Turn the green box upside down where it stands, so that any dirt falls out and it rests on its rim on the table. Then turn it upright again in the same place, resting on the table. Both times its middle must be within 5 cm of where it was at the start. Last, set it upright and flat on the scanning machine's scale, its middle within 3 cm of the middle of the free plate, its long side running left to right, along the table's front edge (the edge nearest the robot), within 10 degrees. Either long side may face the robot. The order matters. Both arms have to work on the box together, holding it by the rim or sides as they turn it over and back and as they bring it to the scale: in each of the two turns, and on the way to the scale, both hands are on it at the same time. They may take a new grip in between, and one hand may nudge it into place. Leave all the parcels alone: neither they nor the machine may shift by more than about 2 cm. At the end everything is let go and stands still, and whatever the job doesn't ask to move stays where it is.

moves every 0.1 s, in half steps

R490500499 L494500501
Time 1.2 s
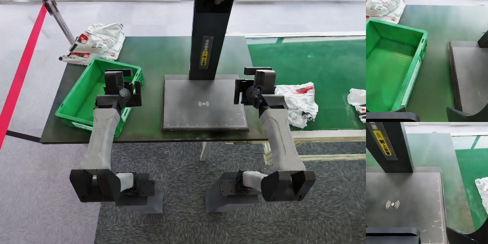C562 R572675372499565576600500501073 L447680370501569573600498501073

R482500498500498500500 L490500503
R456498493502494500500 L475500507
R435498491502492502500 L461500510500504500500
R419498487504490502500 L452500515502506500500
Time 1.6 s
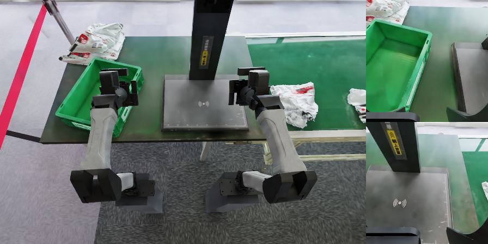C562 R564675371494564577600499508073 L442679370499568573600499503073

R417502485502492504500 L452504517500510500500
R423504486502496504500 L458510520498512500500
R425508486500498504500 L459516524498514498500
R425508486502498502500 L459518524496514498500
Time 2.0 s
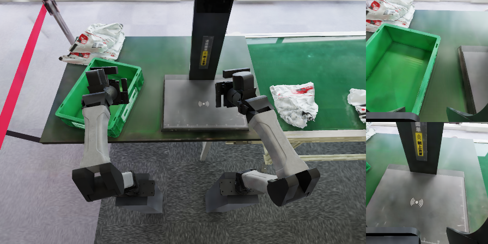C562 R549673369487562577599501517073 L433678372499567574600499503073

R421510488502496502500 L457518524498514498500
R450512495 L474514519498514498500
R450514497498500502500 L474514517498514498500
R442518498498500502500 L470514519498512498500
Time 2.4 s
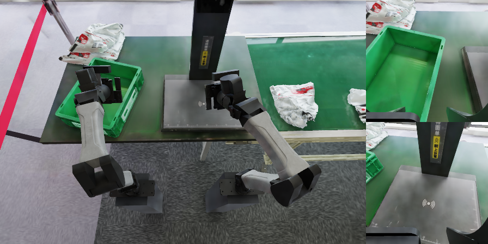C562 R539673366482560578598501522073 L427678374501566575600499500073

R422518496498496500500 L457516522498512498500
R438514499 L468520517496510498500
R441510502500498502500 L470520517496510498500
R435506503502498502500 L470520519496512498500
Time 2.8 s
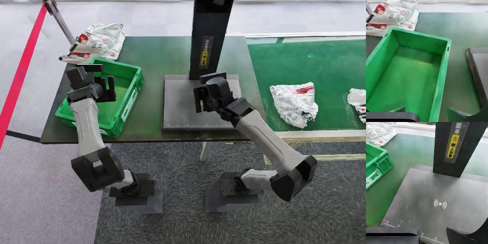C562 R528674365477560577596502528073 L420678376502565576600499498073

R420508500502494502500 L459520522498512496500
R434510499 L466522515496510496500
R438512501500496502500 L468524515496510496500
R434512501502496502500 L468522517496512496500
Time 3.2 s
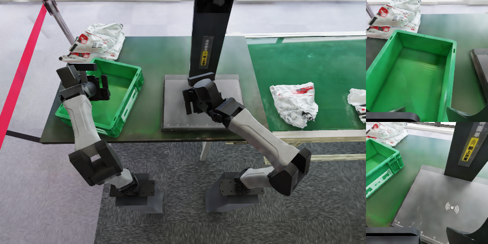C562 R517674364471558576594502534073 L413678378503564576600499497073

R416510499502494502500 L460522520496512496500
R434512497500494502500 L470526513494508495500
R436512499500494502500 L473530509494510495500
R432512501502494502500 L473530511495510493500
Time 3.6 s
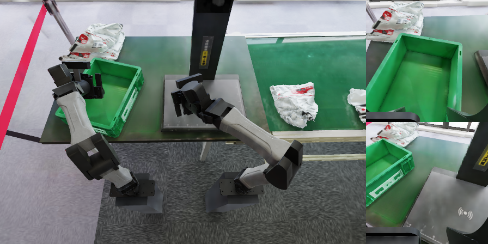C562 R506674362466557575592503540073 L406677380504563577600500495073

R414514499504492502500 L462530516495510493500
R430516497502492502500 L469532509493508493500
R432518497500492500500 L473536507491510493500
R430514501502492500500 L475536507491510491500
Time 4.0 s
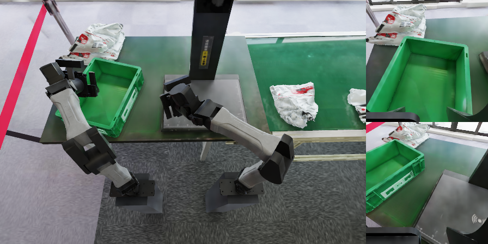C562 R494674361460555573589503546073 L399677383504562579600501493073

R412514499502490502500 L465536510493510491500
R430518495502490500500 L476540501491508491500
R432522495500490500500 L478544502489510489500
R428522496502488500500 L479544506489510489500
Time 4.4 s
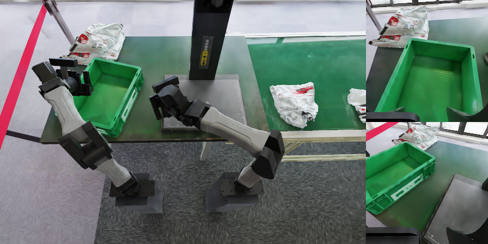C562 R483675360454553571585504552073 L393678386505561579600502492073

R408520496502484500500 L469544511491510489500
R428522494502486500500 L480546502489508489500
R428526492502484498495 L480548500489508489500
R425526490502482498495 L479546504489510487500
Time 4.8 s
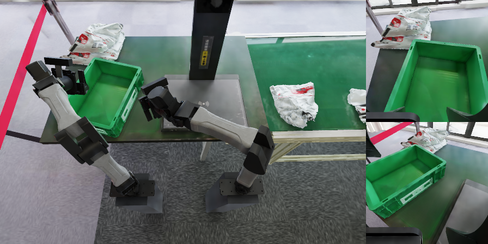C562 R474675359450551570583504556072 L387679387506560579600503490073

R405528488502478498500 L471546509491510487500
R425530488500482498500 L480546502491508487500
R425534486500478498500 L482552500489508487495
R421534488502476498500 L484552502489510487495
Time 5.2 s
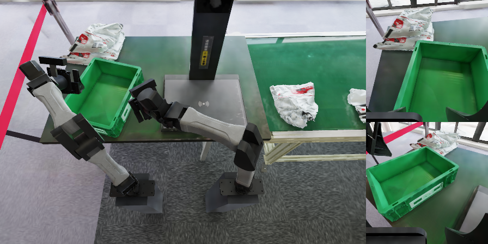C562 R462676359444549567578504563067 L381680390508559580599503488068

R401532485504472500500 L473552511491512489500
R421532484502476498500 L484552502489510487500
R422538480500474498500 L484556500489508487500
R417538483500472498500 L484556502490510485500
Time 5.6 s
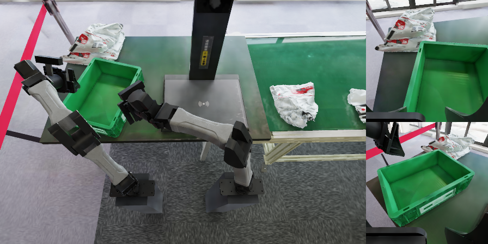C562 R450677358437546562571503570067 L375681393510559580599504486068

R401538483502470500500 L477556510491510487500
R423540482502474498500 L485556504491508487500
R424548476500472496500 L490564501490508485500
R420550477502468496500 L487564505490510485500
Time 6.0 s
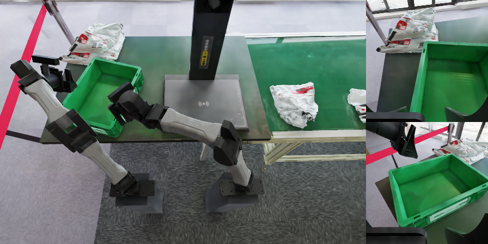C562 R440679357431544557565503576067 L371683395511558580599504484068

R403548482504466498500 L479564512492510485500
R428550480502472496500 L488562503492508485500
R430558476502470496500 L494568499490508485500
R432556477502468496500 L496566502490510485500
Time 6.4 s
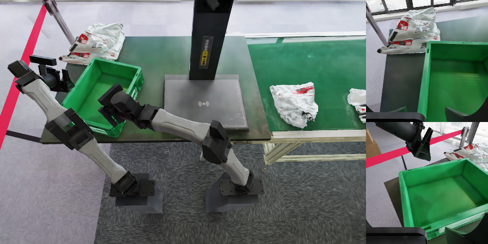C562 R428682357423541549554502584067 L366685398513557581598505481068

R425552482502466498500 L493564509492510485500
R434554481502470496500 L495566506492510485500
R446558478500472496500 L502568498490508483500
R456558477501474494500 L505564494490508483500
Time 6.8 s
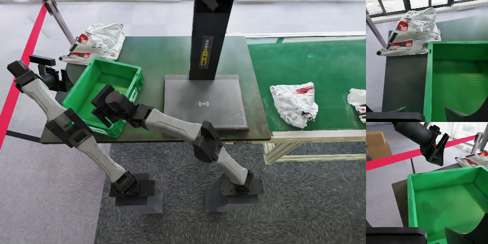C562 R419684357417538541545501590067 L363688400515557581597505478068

R462556478501476494500 L506560497490506485500
R466552480501480494500 L508558497492506485500
R470552483499482494500 L509558495490506485500
R472550483499484494500 L509558495490506485500
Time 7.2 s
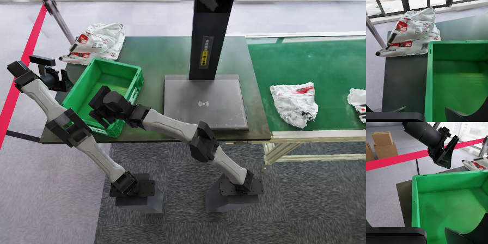C562 R415685356414536536539499592067 L362689401516556581597505477068

R476556483499484492500 L507562495490506485500
R478562482497484492500 L511564493490504485500
R482562482497486490500 L511562491490504485500
R486560484495488489500 L511558491490504485500
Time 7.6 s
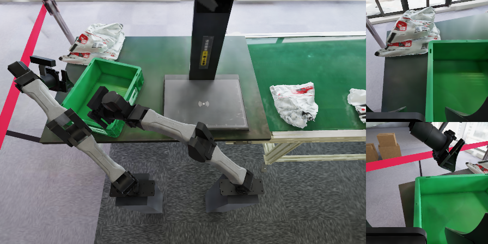C562 R413685356412534533535499594067 L362690402517556581597505476068

R490556485495490489500 L511556491492504485500
R492554485495490489500 L509556493490504485500
R496558485495492487500 L509556491490504485500
R496560485495492487500 L507552491491502487500
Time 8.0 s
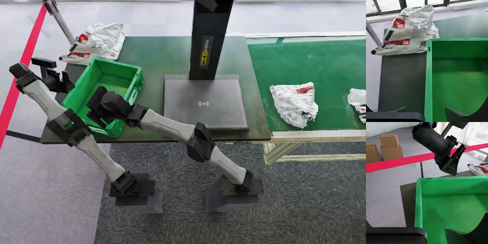C562 R412685356411533532534499594067 L362693402519557580597503475068

R499558488495494487500 L509534491493502489500
R501544488495496489500 L507514495496500496500
R503524490497498494500
R503508492
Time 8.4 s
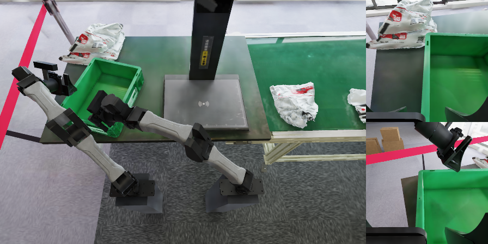C562 R412692355412538529531499595067 L363697401522558578597498475068

hold
hold
L502496502
L500494502
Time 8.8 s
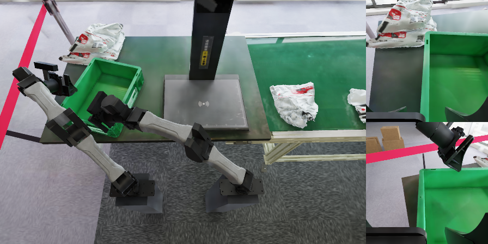C562 R412693354413540529531499595067 L363698400523559578597496475068

R502496502 L498492502
R500490502 L496488502
R500486504 L496488502
R500486502 L496486504
R500486502 L496486504
R496486498502494502500 L496486502
R493486493502486502500 L496488502
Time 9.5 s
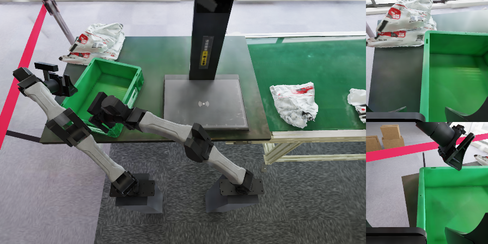C562 R412694354413540528530499595067 L363699400523559578597496475068

R491494489502472502500 L496488502
R489500487502462502500 L498488502
R489516487500464502500 L498492500
R493536493498470498500 L498496500502502502500
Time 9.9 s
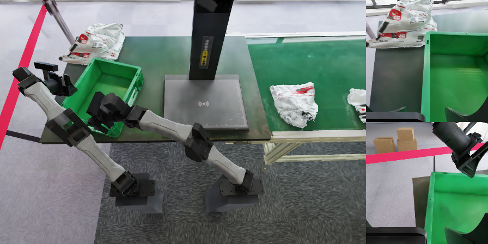C562 R410692350408537515515499599067 L363698400522558578597497475068

R494540497498480498500 L497512508502504502500
R493538505498490498500 L496526516502506502500
R497534514 L498540522502506502500
R496532518 L497554524502506502500
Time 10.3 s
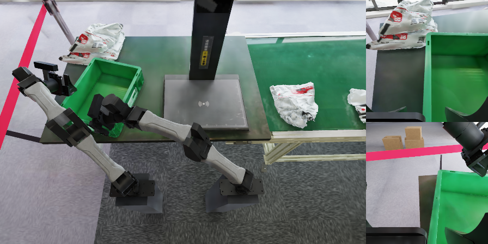C562 R409694348408538508509500600067 L362698401521557579597500474068

R496534520 L499566526
R494536521 L506574523496506496500
R493536523 L509570525496504496500
R493536523 L511572525496504496500
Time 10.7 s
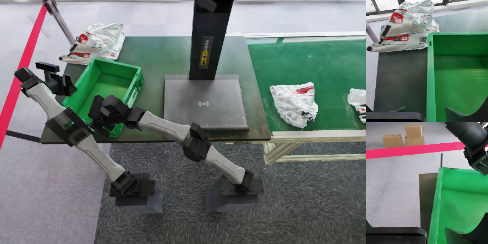C562 R409697348408540508509501600067 L361701404521556580596502474068

R491530523 L514582524495504493500
R491522523 L512580519493504493500
R493520523 L508568517495502493500
R493516523 L506570515493502493500
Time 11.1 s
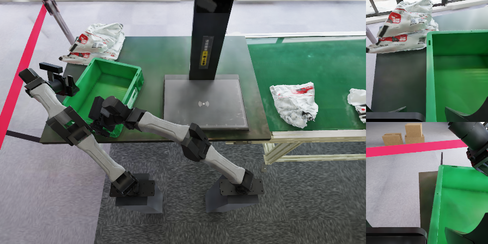C562 R409699348409540508509501600067 L362703406521556580596504472068

R493514523 L509576513491500491500
R495516524 L511580511491500491500
R495516524 L513584513491500489500
R496512522 L513584511489500489500
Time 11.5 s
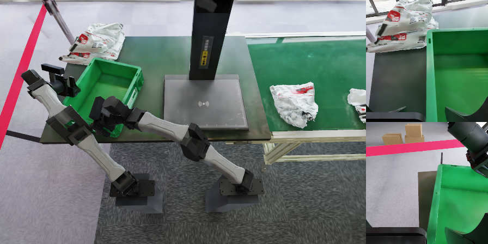C562 R408700349409540508509501600067 L362706407521555581596504472068

R496502516 L511572511491500491500
R497490506 L509566509491500491500
R496482498 L510566505489500491500
R496484496 L510568503489500491500
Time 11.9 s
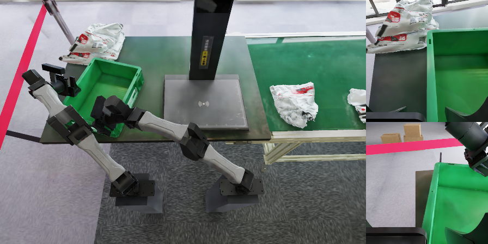C562 R408702352408539509509500600067 L362706408521555581596504472068

R498486496 L510568503489500491500
R498488496 L510568503489500491500
R500492496 L510562501489500491500
R500494496 L508544499491500493500
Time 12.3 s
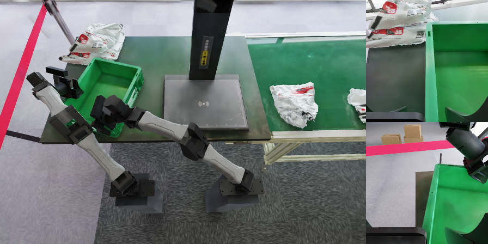C562 R408701352408539509509500600067 L363713408523557579596501472068

R500494496 L504518496
R500494496 L502504496
R500494496 L502504496
R500494498 L502504496
R500494498 L502504496
R502494498 L502504496
R502494500 L502504496
R502496500 L502504496
R502496500 L502504496
R500496498 L502504496
R502496498 L502504496
R502496498 L502504496
R502496500 L502504496
R502496500 L502504496498500498460
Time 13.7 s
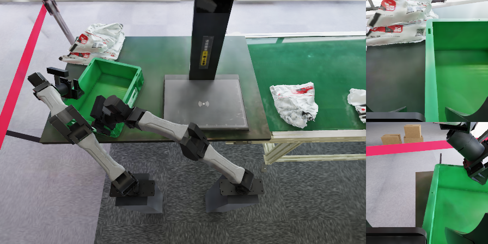C562 R408701352408539509509500600067 L363714408523558579596500472061

L502504498498500498460
R502496500 L502502498500500498460
L502502498500500498467
L490502501502498502485
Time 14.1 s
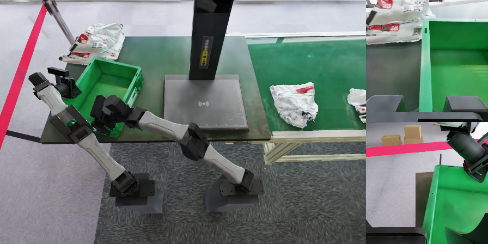C562 R408701352408538509509500600067 L365714408525558577596497471016

L488502501502498504485
R500506498 L488502501504498504485
R500508498 L491490507506500503490
R500508500 L493478511510502503490
R502508500 L501450512515502510490
R502508500 L510422515518504518490
R500508500 L510418515520504520490
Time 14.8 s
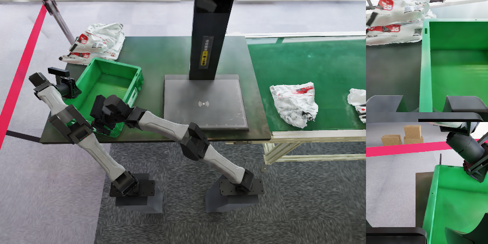C562 R408700352408539509509500600067 L364714408523558578596500472015

R496508498500506502493 L523394510521504526490
R494510497502512504493 L536374506520506534490
R494510499501514506495 L537364510522508537490
R488496503503516510500 L538354520526510541490
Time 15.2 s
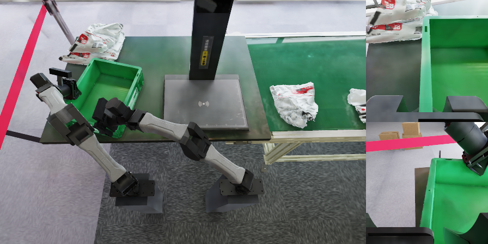C562 R410705351409541510511500599060 L366712404518560578597503475015

R484480502503514512500 L533366530528514537490
R484474502503514512500 L535368528528516535490
R486474502503516512500 L537374528529516533490
R488478503503516510500 L539374528529516533490
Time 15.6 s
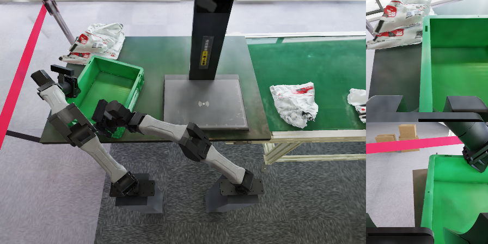C562 R409706351409538514515500599060 L368706404512560579596513476015

R488482503503514510500 L539376526527516533490
R488482503501512510500 L537384528527516529490
R490484503501512510494 L537388528525518529490
R490482503501512510494 L537388526525518529490
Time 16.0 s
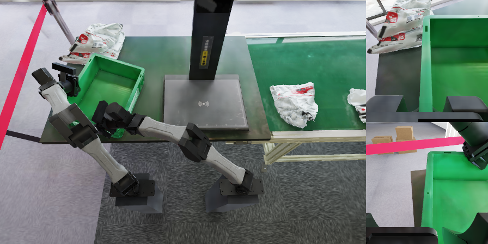C562 R408706351409537517518499598057 L369703404509560580595518476015

R490482501501512510500 L539388526525518529490
R488480501501510508500 L539390526525518529490
R490478501501510508500 L537394526525518527490
R492478501501508508500 L533400528526518525490
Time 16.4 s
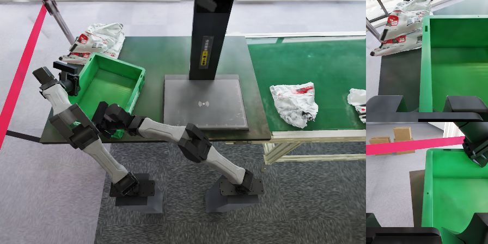C562 R408707351409536519520499598054 L370701403507560580595521476015

R492478503501508508500 L533404528524518523490
R492480501501506506500 L531406527524518521490
R492482501501506506500 L531408527524518521490
R494486499 L529410527524518521490
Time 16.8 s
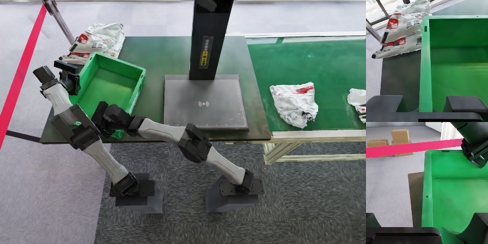C562 R407706351409535521523499597054 L371699403506559580594524475015

R496488500 L523420527522514516490
R500492502 L514434520519512512490
L499452510515506506490
R502504502 L488468499510500499490
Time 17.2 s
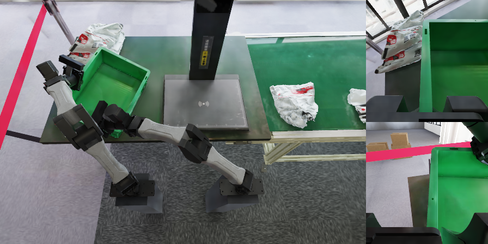C562 R406703351408532523524499597054 L376692408509555583589533469015

R502508502 L485476494506498497490
R502510500 L485476494506496497490
R502510500 L490476497506498499490
R502510500 L488478497506496499490
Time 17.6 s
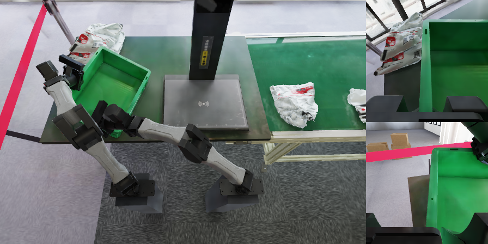C562 R406703351408532523524499597054 L376692408510554584589532468015

R502510500 L486480497504496498490
R502510500 L488480499504496500490
R502510500 L492480501
R502510500 L498482504
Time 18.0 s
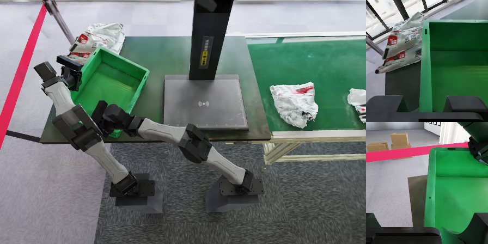C562 R406703351408532523524499597054 L375692407510553584590532469015

R502508500 L499482506
R502508500 L499482506
R502508500 L500482504
R502508500 L500486504
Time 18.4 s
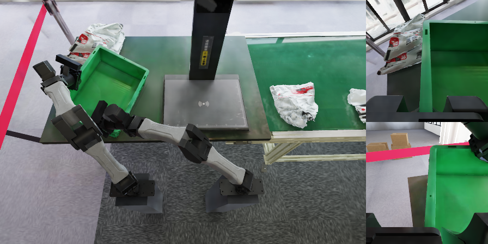C562 R406703351408532523524499597054 L375690407509552585589533470015

R502508500 L502494502
R502508500
R502508500 L502506500
R502506500 L500508500
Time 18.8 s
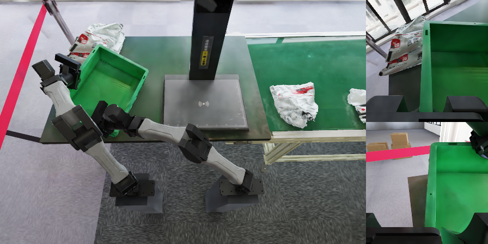C562 R406703351408532523524499597054 L375689408509552585589534470015

R500506498 L500508500
R500504498 L500506500
R500504500 L498506498
R502504502 L498506498
R500504500 L498506498
R500504500 L500506500
L500506500
L500506500
L498506498
L498506498
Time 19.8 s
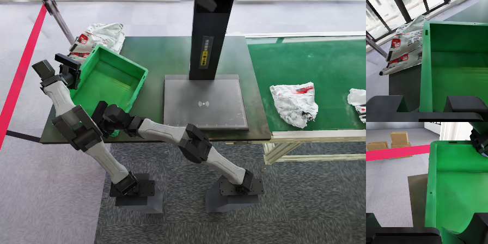C562 R407704351408533523524499597054 L374689407509552585589534470015

R500502500500500500460 L500506500
R500502500500500500460 L502506500
R500500500500500500460 L502506500
R497500494498496500480 L500506500
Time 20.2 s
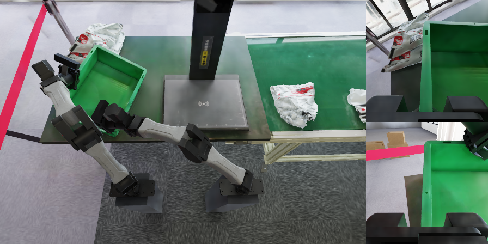C562 R407703353409533526527498596015 L372689407505553585590534474015

R495502489498494500485 L508504501
R495502487498494500486 L515502506502508498490
R495502487498494500486 L515502506502508498490
R495500489498494500490 L515502506502508498490
R495500489498494500490 L524490503504508504490
R493500489498494500490 L530478501505508509490
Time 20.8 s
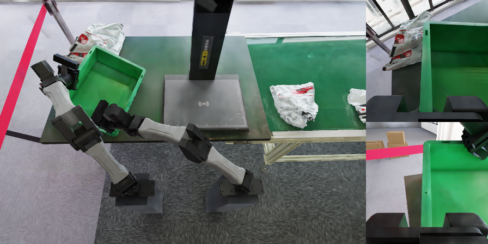C562 R407704353409533526527498596014 L372689406504552585590534474015

R501496488498496504490 L540452498508508515490
R509490487499496508490 L551424497512506521490
R516488486501498510490 L559406496514506524490
R522480484501498512490 L562388499516504524490
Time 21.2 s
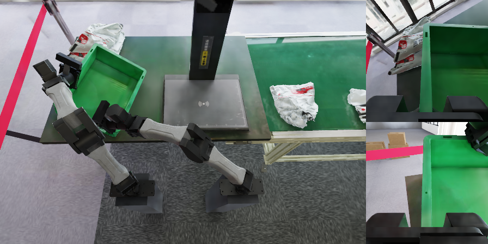C562 R408703352409532525526498596014 L375685405501550587588541475015

R522470486501500512490 L554380502519504526490
R524464484501498512490 L542380502521500526490
R520470480499498508490 L524404503520498524490
R521470476497496508490 L522398502521498526490
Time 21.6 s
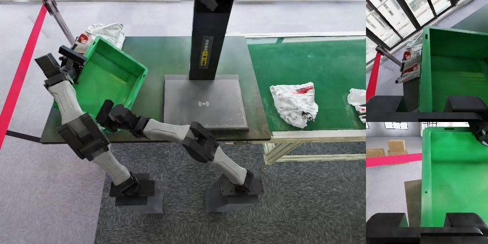C562 R411699352407526527528497596014 L382672405500545589584548476015

R521470472497496508490 L522390500523496529490
R525466471495498508490 L524374499527494533490
R521472472495498506490 L518382502527494531490
R521470468495496506490 L521372496526494535490
